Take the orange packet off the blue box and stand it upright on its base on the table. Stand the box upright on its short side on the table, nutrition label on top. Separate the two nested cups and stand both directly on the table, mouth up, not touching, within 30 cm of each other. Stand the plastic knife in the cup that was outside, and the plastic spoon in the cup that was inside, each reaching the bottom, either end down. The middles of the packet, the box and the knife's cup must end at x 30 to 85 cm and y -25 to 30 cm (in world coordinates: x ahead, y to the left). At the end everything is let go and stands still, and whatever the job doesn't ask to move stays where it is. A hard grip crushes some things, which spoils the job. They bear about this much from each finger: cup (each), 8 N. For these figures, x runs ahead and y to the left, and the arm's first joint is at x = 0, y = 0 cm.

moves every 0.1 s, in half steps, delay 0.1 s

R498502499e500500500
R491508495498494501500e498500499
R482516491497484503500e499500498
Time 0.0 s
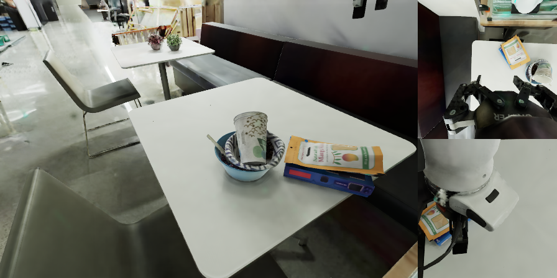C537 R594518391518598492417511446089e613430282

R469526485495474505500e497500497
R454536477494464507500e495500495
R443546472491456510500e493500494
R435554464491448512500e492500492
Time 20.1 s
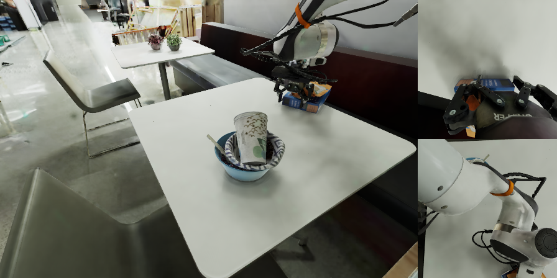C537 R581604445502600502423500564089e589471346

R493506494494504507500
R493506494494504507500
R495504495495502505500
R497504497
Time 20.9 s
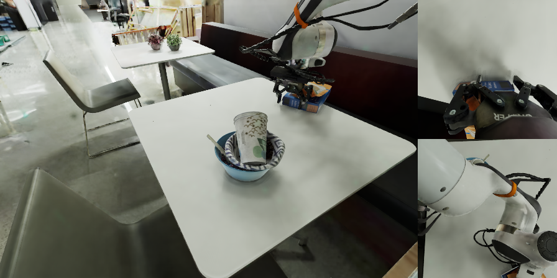C537 R580605445500600500425500566089e588473347

hold
R491498487
R480496476
R480478476507500496460
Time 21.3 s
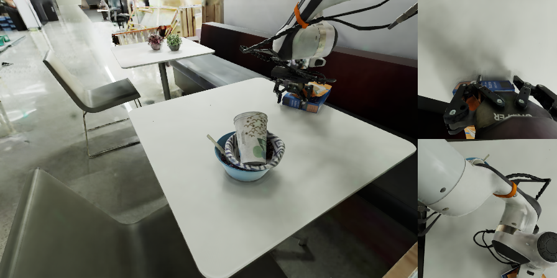C537 R580605445500600500424500565089e588472346

R482462476517500492460
R489442480524502488460
R495428480529504485464
R502420478531506484473
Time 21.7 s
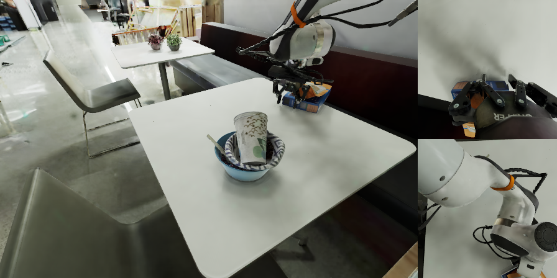C537 R577602445503600506423498564063e585470344

R505418474531506484482
R505440472523506490491
R504462470514504493500
R511478482509504496500
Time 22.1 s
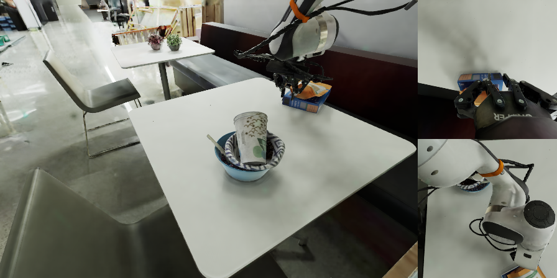C537 R577593445509598518423496564040e581464338

R521486497507504498500
R525490507507504498500
R525490513506502500500
R525492521506502500500
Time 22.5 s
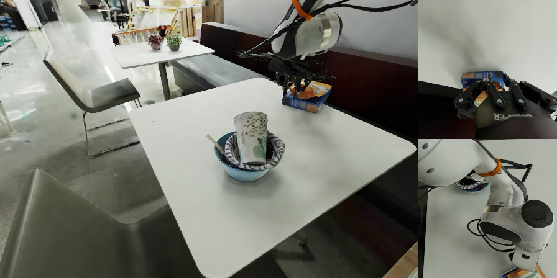C537 R580592445510598518424496565040e582462337

R524492527506500500500
R521494530506498500500
R520498532
R518502534
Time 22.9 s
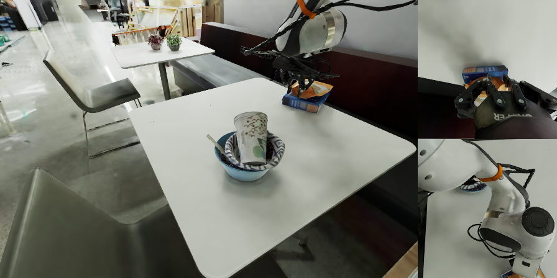C537 R584591448511598519425495566040e583463338

R518504534
R510504525
R502504517
R485494496
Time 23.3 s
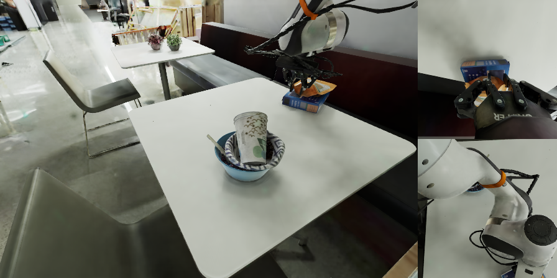C537 R588591452511597521425495566040e584464340

R468486479
R467462475
R470438471
R483414472
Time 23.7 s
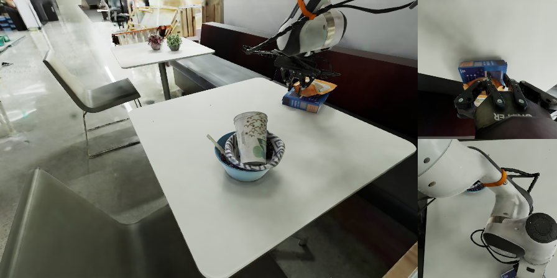C537 R584589452510597521424494564040e584463339

R493398473
R500420471
R502448469
R503476468
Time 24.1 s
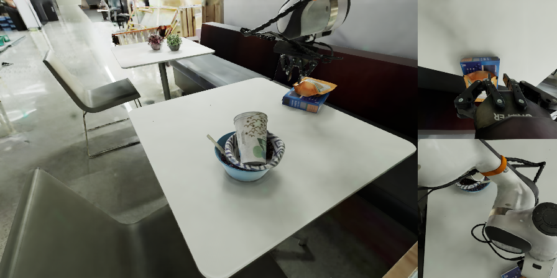C537 R583577453509597521424493564040e585459335

R504494470
R503498472
R502496478
R499492487
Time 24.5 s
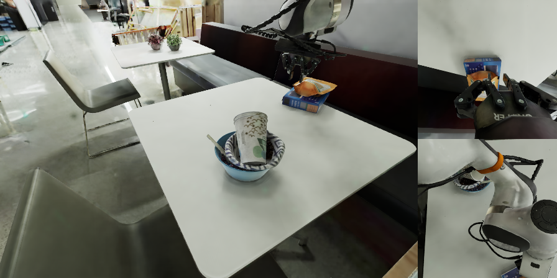C537 R583577450510597520424495564040e585457334

R499490496
R499494502
R501498504
R500502506
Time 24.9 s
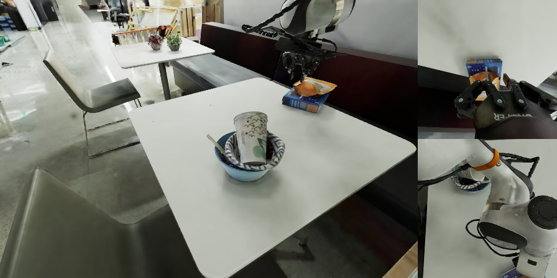C537 R583575448510597520424495565040e586455332

R500504506
R498504506
R498504506
R499504504
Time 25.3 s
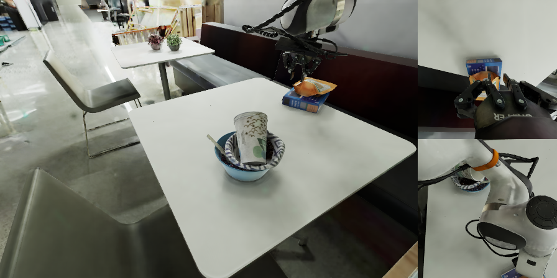C537 R583576448510597521424494565040e586455332

R499504504
R499504504
R499504504
R499504504
R499504504
R499502504
R499500504
R499498504
R499498504
